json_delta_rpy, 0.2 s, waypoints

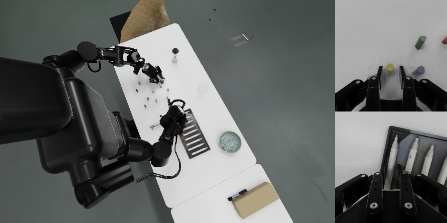R 450 -50 23, 25 12 -96, 20 -98 -7, 25. L 440 237 17, 51 -43 -74, -65 -76 -1, 32. Camera 266 -243 1012, 11 25 -96, 91 -41 0

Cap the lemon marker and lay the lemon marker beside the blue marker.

{"right": {"position": {"x": -2.4, "y": 0.9, "z": -2.3}, "rotation": {"roll": 0.2, "pitch": 0.4, "yaw": 0.7}}, "left": {"position": {"x": -0.7, "y": -1.5, "z": -1.7}, "rotation": {"roll": -0.4, "pitch": 0.5, "yaw": 0.2}, "grip": 0.35}}
